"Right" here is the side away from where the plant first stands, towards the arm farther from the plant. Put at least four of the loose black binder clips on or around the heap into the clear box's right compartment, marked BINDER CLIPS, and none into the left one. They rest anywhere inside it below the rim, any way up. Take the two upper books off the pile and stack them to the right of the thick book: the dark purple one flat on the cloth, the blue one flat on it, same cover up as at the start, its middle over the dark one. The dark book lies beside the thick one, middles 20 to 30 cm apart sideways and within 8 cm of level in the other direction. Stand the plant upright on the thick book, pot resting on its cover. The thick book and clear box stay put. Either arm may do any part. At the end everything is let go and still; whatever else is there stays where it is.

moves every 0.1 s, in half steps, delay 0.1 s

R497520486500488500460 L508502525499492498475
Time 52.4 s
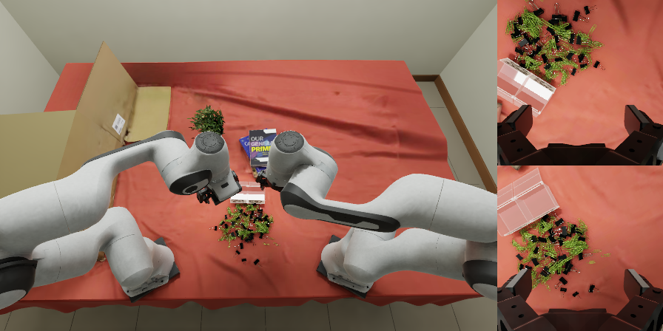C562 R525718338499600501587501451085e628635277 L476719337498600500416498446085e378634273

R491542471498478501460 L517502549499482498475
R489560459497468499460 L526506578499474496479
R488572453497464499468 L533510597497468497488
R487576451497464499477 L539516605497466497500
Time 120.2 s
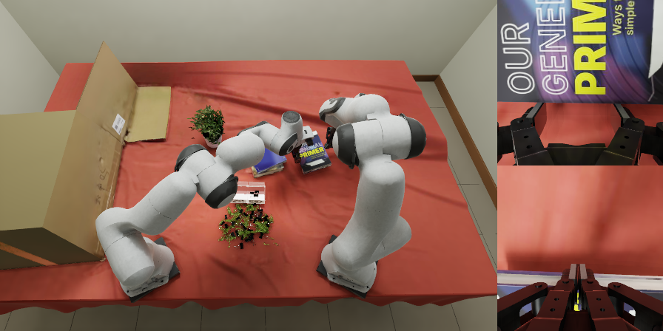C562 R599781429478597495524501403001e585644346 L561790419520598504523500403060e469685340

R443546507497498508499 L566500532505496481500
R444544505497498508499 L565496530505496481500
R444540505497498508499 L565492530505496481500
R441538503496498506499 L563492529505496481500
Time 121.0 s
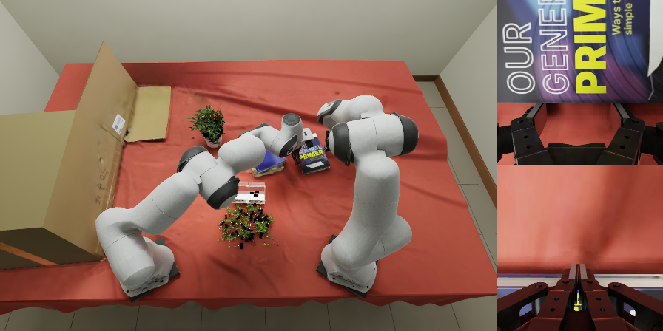C562 R600788430479598495524501403001e584648350 L561794420520598504523500403060e470688341

R434528500495498508499 L560500526505496481500
R434522500495498508499 L560500526505496481500
R432518501495498510499 L560500526505496481500
R432516501495498510499 L560500526505496481500
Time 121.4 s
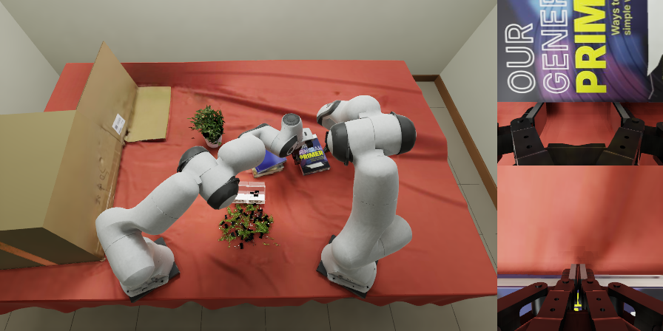C562 R601790430479598495524500403001e583650352 L561794420520598505523500403060e470688341

R432514501497498510499 L560500526505496481500
R432514501497498510499 L560500526505496481500
R432514501497498510499 L560500526505496481500
R432514501497498508499 L560500526505496481500
R450512504497498508499 L543500522505496481500
R469512510497498508499 L529500519505496481500
R486512514495498508499 L512500515505496481500
R502512516495498508499 L494500507504498483500
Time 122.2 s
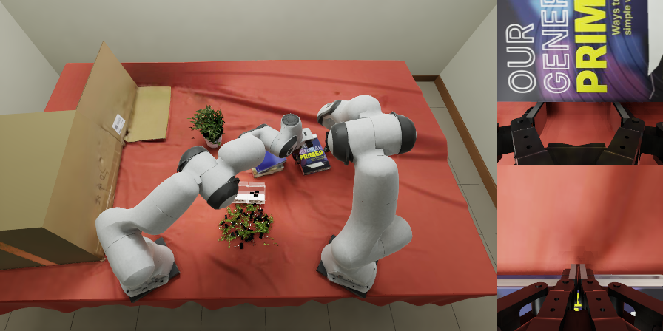C562 R601790431479598496524501403001e584650352 L562794421522597506524500403060e470688341

R508510516495496508499 L483498500502498489500
R514508520498498505499 L472496494499500492500
R515480522 L475462490
R511452522 L479430491497504497500
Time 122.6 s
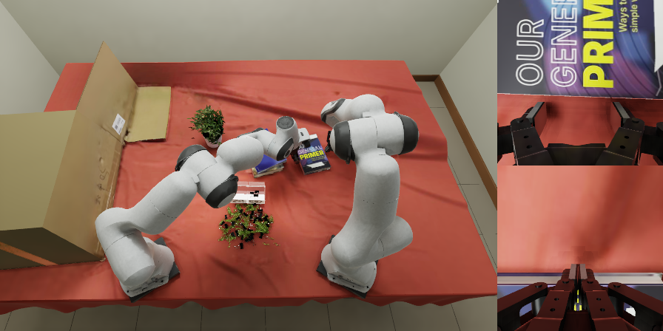C562 R603790431475597494524500403001e586650352 L561794422527596509527502404060e469685340

R501410519 L477390490497506497500
R496374517 L469364486496506500500
R467388515499498498499 L437392482493502503500
R439418513499496498499 L408430478490500508500
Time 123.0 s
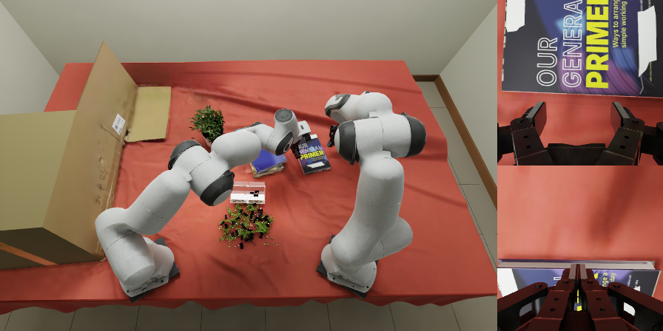C562 R603778433474596494526501403001e587646348 L560779422530595511528502404060e466675338

R418454510497494497499 L384468477492498512500
R437486503495494493499 L401496476492500512500
R435504504495494493499 L403504476492500512500
R431508505495494493499 L405506477493498509500
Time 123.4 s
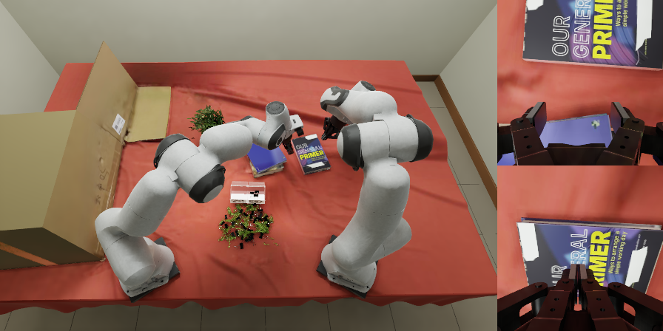C562 R592769435473596494530502405001e586642343 L548771421526596509531501405060e460663336

R425508510496494495499 L398504480495498508500
R440506512498496494499 L416500483496500506500
R436504518498496494499 L413498485498500505500
R431504522499496492499 L411496485498498505500
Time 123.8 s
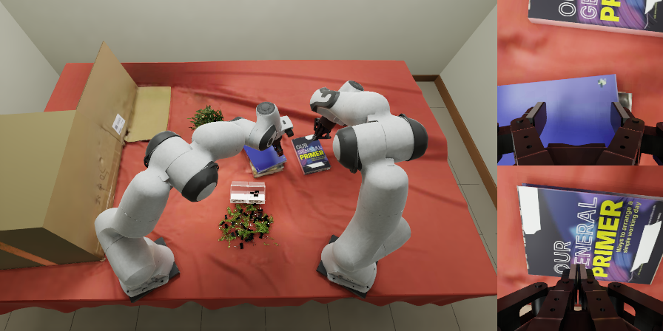C562 R581769434473596491534501406001e583642342 L535772419522597508535500406060e456657334

R422504526499494492499 L402496485498498507500
R437506525499496492499 L420496486
R433510526499496492499 L418496487498500505500
R432514529499496492499 L413496486498500505500
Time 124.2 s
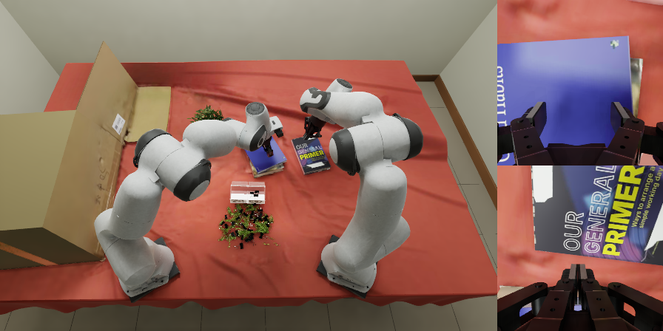C562 R570768434473596490537501407001e580642341 L523772418519598507538500408060e452652332

R424516530499494492499 L405498488498498507500
R438516528499496492499 L421498490
R434520530499496492499 L418498489498500505500
R430522529499494492499 L416500488498500507500
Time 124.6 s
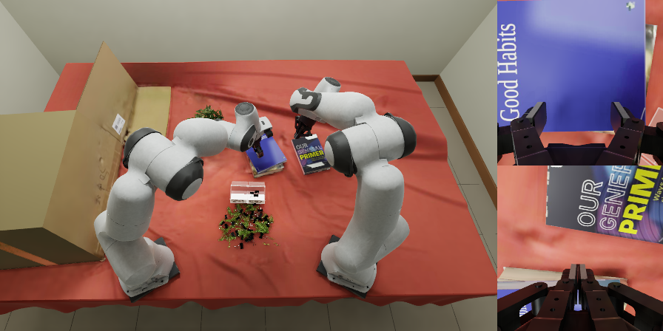C562 R559768435473596490540501409001e577643342 L511772417516598507542499409060e447647330

R420522531499494492499 L406502489498498507500
R436522529499496492499 L424500491500500506500
R452542525499498492499 L447522495500504504500
R470558522499500492499 L469538497501506504500
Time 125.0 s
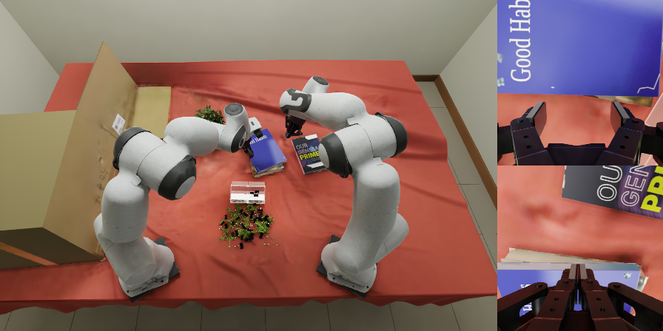C562 R548769437474596489544502410001e574645343 L499772415514599506546499411060e444644329

R483568522500502494499 L483552500501508504500
R485568523500502494499 L493556503501506504500
R484560525 L500552506501506502500
R483550528 L509548512500506500500
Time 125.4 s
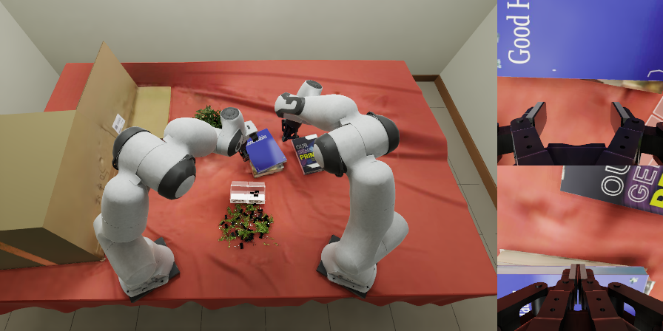C562 R546775436476596487545499411001e571648346 L495777414512599506546500411060e444644329

R483542528504504499499 L514542514500506500500
R485538527504504499499 L517536517499506498500
R486536525504504499499 L520534518499506498500
R488536524 L523532521499506498500
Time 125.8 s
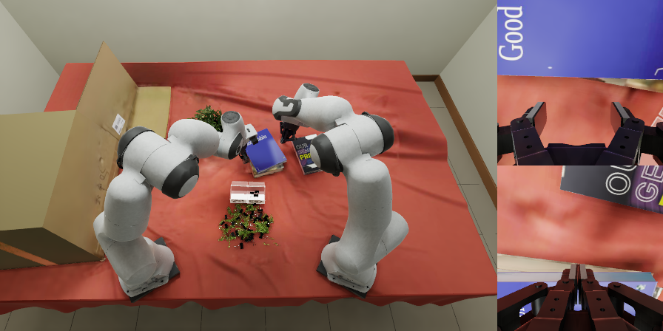C562 R544779436477596486545498411001e570650348 L495781413511599507546501411060e445646330

R488536524 L524534523499506498500
R488534524 L524530523499506498500
R489528526 L521526522499506498500
R490524525 L519522522499506498500
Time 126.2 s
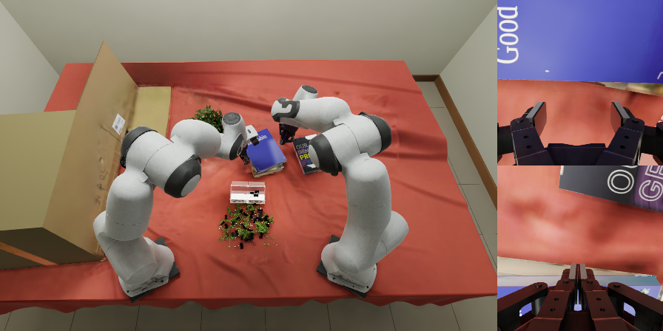C562 R544782435477596486545498411001e569651348 L495783413511599506546500411060e446648332

R491520527 L517518521499506498500
R490518525 L516518519499506498500
R492518524 L513516516
R493518522 L511512511
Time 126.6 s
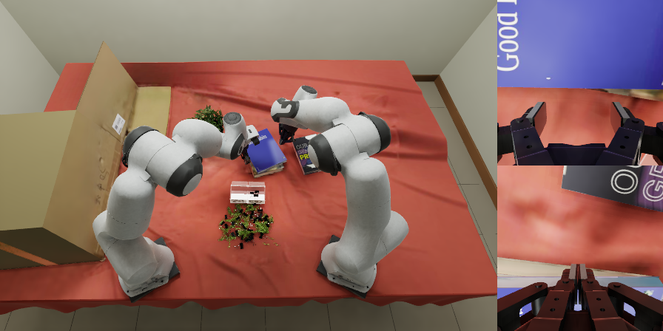C562 R543782436477596487545499411001e569652349 L497785415512599506545500411060e447649333

R495516515 L507508506
R497508510 L504502500
R499502503
L499494496
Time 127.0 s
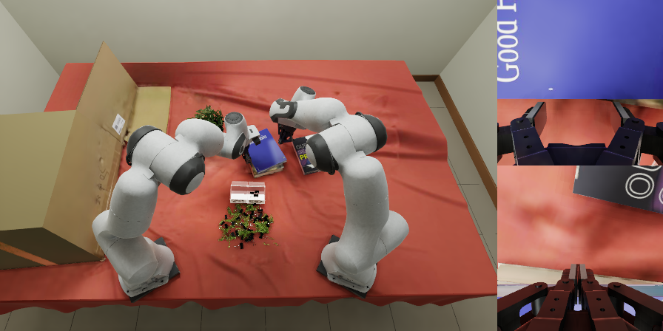C562 R543785439477597488544499410001e568654351 L498787417512599506544500410060e448651335

R499494498 L497494497
R501494497 L496494495
R500496496 L496494495
R500496496 L496494495
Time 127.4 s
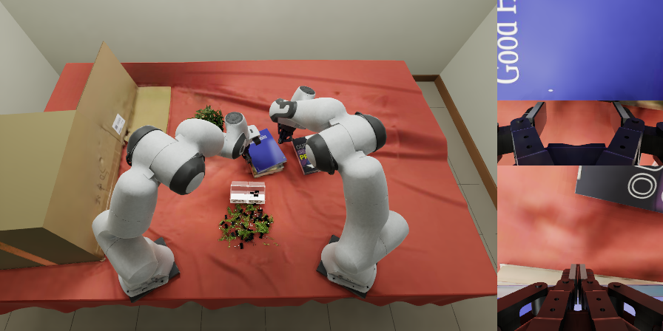C562 R542785439477597488544499410001e568655351 L498786417512599506544500410060e448651335

R500496496 L496494495
R500496496 L496494495
R500496496 L496494495
R500496496 L496496495
R500496496 L496496495
R500496496 L496498495
R502496495 L494500496
R502498495 L495500498
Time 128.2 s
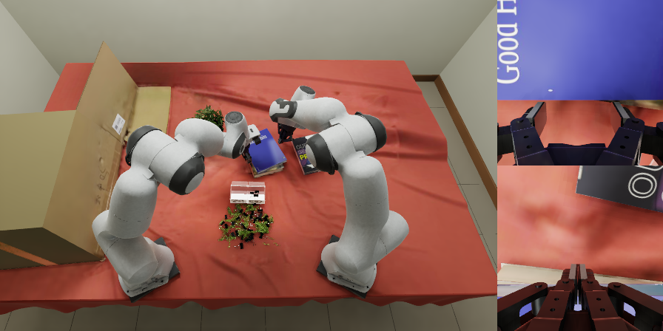C562 R542785439477597489544500410001e568655351 L498786416513599506544500410060e448651335

R502500493 L495500498
R502500493
R502500495
R500500496
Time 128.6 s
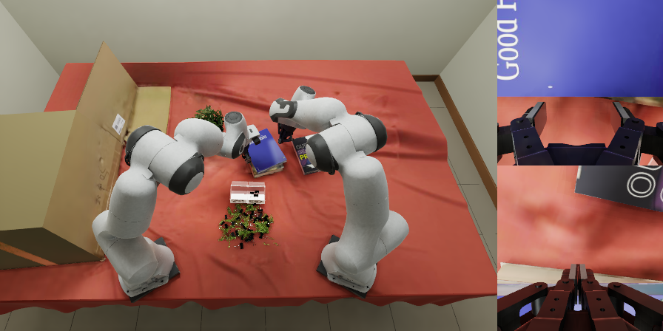C562 R542784439477597488544500410001e568654351 L498786416512599506544500410060e447650335

hold
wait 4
R492500497
R484500493
R479500489 L510502505
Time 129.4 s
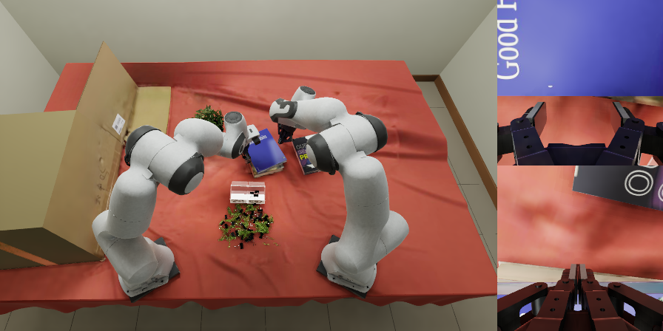C562 R542784438477597488544499410001e568654350 L497786416512599506544500410060e447650334

R474500489 L518502508
R473500487 L526502511
R472502487 L533502517
R468502484 L537502522
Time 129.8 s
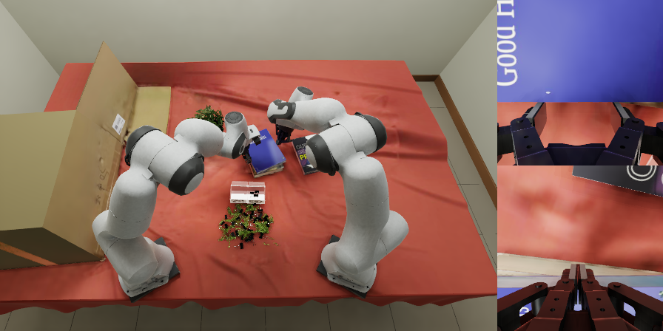C562 R539784437477597488544499410001e567654350 L498786416512599505544499410060e447650334

R460502481 L544502526
R453502478 L553504531
R445502474 L562504534
R445502474 L562504534
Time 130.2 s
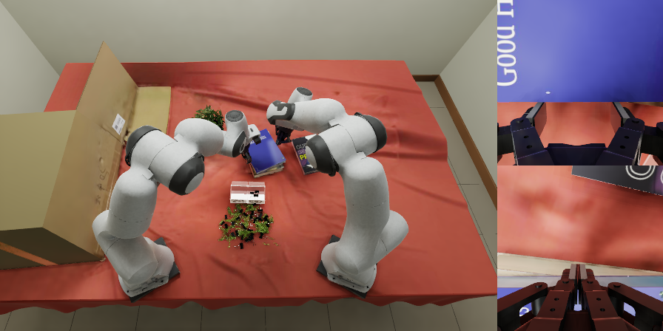C562 R539784437478597489543500410001e567653349 L498785416512599503544498410060e448651334

R445502474 L562504534507500497500
R445476474 L562478534507500497500
R445450474 L563452536507500497500
R470436473497500503499 L587436537509502496500
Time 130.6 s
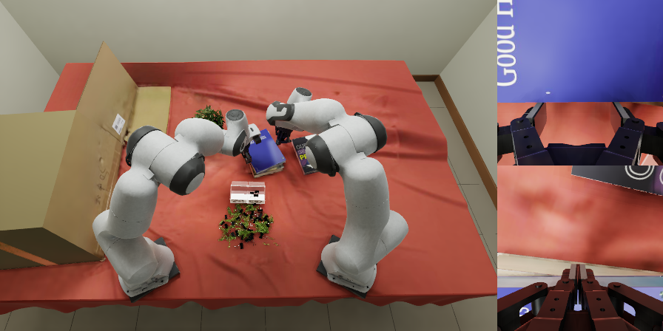C562 R539784437479597490543500410001e567652349 L498785416511599502543497410060e448651334

R495426472498504505499 L611424536512504493500
R524442467496506506499 L638434534513506489500
R539460463494506507499 L653450531513508489500
R516476464492504507499 L630468527511506489500
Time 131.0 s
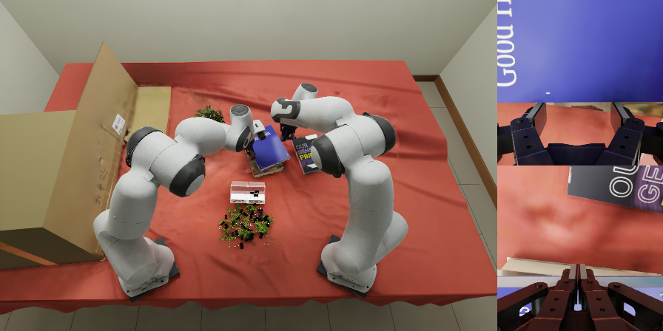C562 R546777437480598493540501408001e570648345 L504779417512599503541498409060e449650333

R517486466492502507499 L633484528509506490500
R520488469495502508499 L636496531509506490500
R502486473495498508499 L620500533510504492500
R514484475497500508499 L631500535509504490500
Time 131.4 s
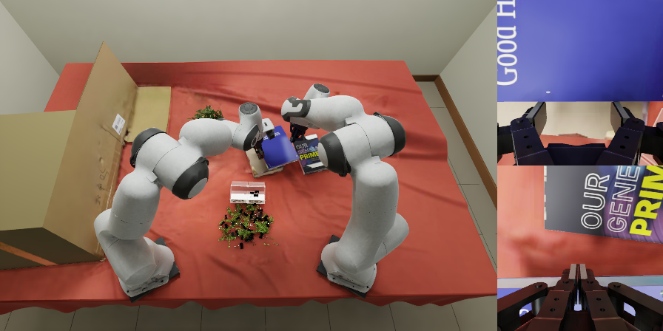C562 R557776435480598492536500407001e574646344 L515776417514599503538498407060e451652333

R521482477497502508499 L640500534511504489500
R505484479497500510499 L624498533509504490500
R514484480497500510499 L633496534510504487500
R522484479497502510499 L642496533510504487500
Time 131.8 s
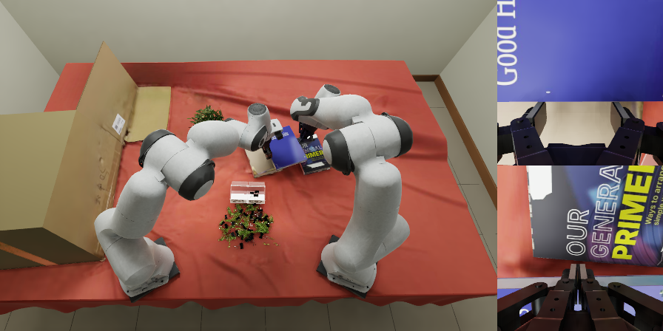C562 R567776435480598493533500406001e578645344 L524777418516599504534498406060e455656334

R504484481497500510499 L624496533508502488500
R512486480497500510499 L635496531508504488500
R519486482497502510499 L641498531508504488500
R502486482497500510499 L626496531508502488500
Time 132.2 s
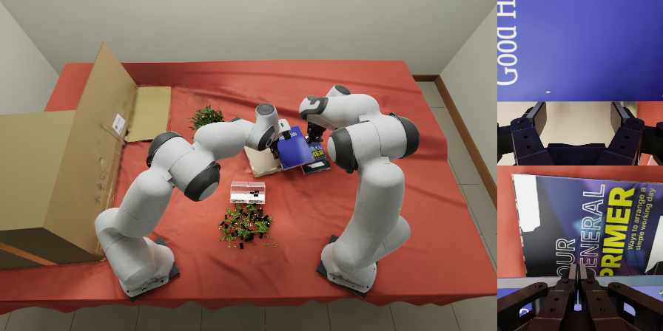C562 R578776434480598493530500405001e581644344 L534777419518598504531498405060e458660335

R511486483497500510499 L634496530509502486500
R519486484497502510499 L643498530509504486500
R501486485497500510499 L625496529508502486500
R511488483498500511499 L633496528508504486500
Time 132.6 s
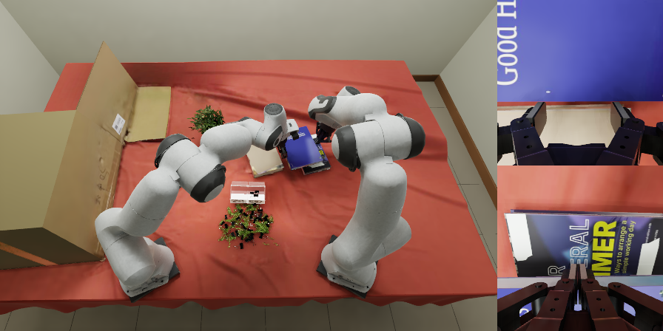C562 R588776433480598494527500404001e584643344 L544778420521598504528498404060e461666337

R518488485498502511499 L641496527509504486500
R499486486498500511499 L624494527508502486500
R493506488498500511499 L619512525508500486500
R480520488498498511499 L606526525508500488500
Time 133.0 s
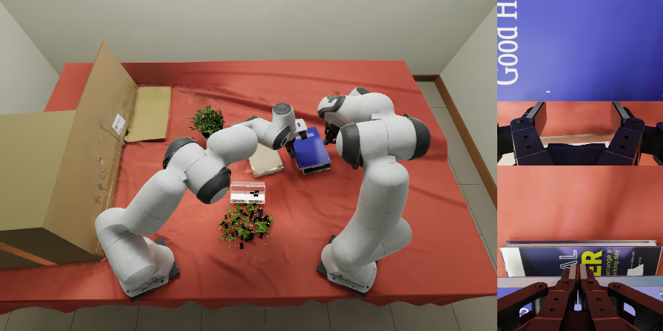C562 R598776432480598495524500403001e587643345 L554779420523597503524498403060e465673338

R470528490498498511499 L597530524508498488500
R461538494498498511499 L587530524508496486500
R451544495497496510499 L578524523508494486500
R445544498497496510499 L572516526508494486500
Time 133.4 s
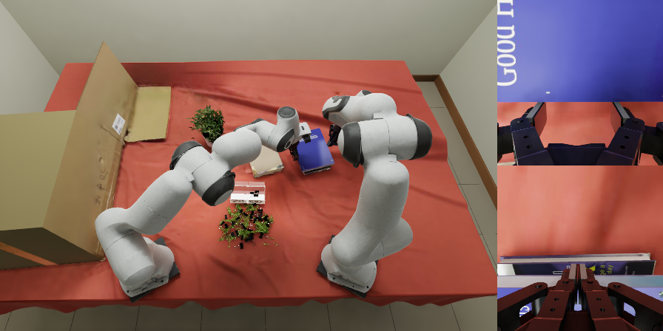C562 R603779431479598495522500402001e588644346 L558785420522597503522498402060e467680340

R444540498497494510499 L568506525509494486500
R442536499497494510499 L568500527509494486500
R442532501497494510499 L568494527509494484500
R442532501497494510499 L568498527509494484500
